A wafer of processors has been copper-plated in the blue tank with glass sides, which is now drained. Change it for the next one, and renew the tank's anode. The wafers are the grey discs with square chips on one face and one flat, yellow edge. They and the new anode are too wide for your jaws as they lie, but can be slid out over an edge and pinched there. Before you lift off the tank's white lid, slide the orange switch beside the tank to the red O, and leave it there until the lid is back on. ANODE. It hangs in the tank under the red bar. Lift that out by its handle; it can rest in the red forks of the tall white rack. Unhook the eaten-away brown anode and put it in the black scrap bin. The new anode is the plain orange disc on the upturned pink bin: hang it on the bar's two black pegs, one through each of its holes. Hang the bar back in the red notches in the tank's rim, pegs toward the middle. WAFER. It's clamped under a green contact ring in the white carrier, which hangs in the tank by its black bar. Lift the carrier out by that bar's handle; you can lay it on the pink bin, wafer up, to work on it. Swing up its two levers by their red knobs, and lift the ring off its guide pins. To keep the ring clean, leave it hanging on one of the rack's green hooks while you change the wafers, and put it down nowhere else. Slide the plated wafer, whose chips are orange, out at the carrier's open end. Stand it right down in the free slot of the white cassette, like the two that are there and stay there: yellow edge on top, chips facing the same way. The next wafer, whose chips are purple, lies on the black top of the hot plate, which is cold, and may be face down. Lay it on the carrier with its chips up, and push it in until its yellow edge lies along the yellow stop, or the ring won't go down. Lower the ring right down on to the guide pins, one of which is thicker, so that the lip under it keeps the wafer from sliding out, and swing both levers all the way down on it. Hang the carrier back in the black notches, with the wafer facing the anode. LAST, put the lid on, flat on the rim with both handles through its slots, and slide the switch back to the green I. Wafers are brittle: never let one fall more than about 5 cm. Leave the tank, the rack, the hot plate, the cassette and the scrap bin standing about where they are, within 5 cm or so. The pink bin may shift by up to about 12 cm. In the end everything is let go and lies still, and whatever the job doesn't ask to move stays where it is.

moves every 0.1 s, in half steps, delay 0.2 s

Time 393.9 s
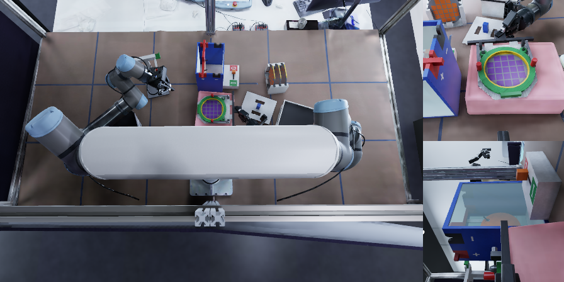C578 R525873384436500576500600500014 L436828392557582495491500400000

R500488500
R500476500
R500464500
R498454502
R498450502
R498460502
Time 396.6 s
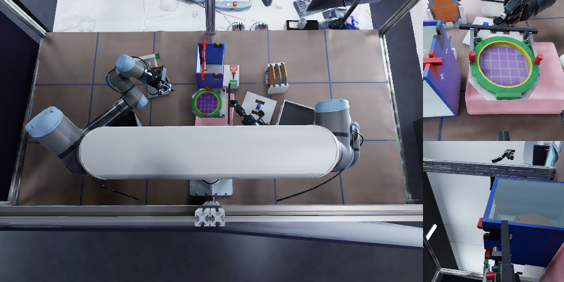C578 R517850386438490578504599516014 L436828392557582495491500400000

R476426511518508495490
R488460506510504498490
R494480502
R498490502
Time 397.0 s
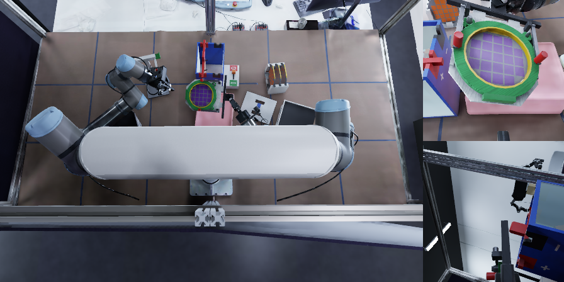C578 R510834388442481579510595530014 L436828392557582495491500400000

R498494500
R500496500
hold
hold
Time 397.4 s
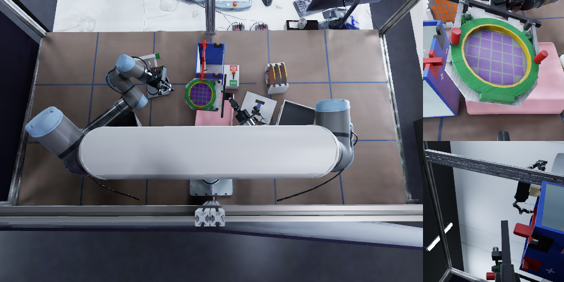C578 R510832389442480579510594532014 L436828392557582495491500400000

R500496504502502498490
R497482516506508498490
R493460532514516493490
R488434553522526491490
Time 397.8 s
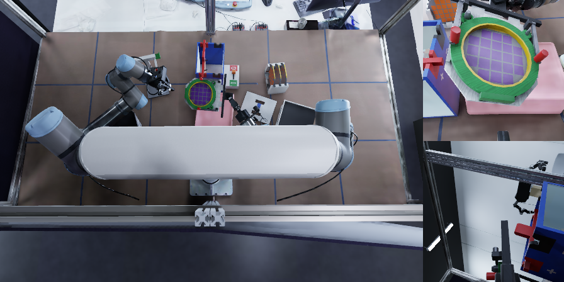C578 R510832389442479579510594532014 L436828392557582495491500400000

R487408571528538487490
R485386585531548485490
R488370597533556481490
R492358600533562477490
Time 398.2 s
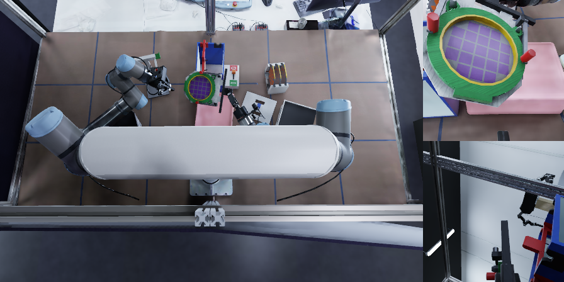C578 R508824394449475582516591538014 L436828392557582495491500400000

R496352602529566475490
R500350598525566475490
R503356590519564475490
R507366580513560477490
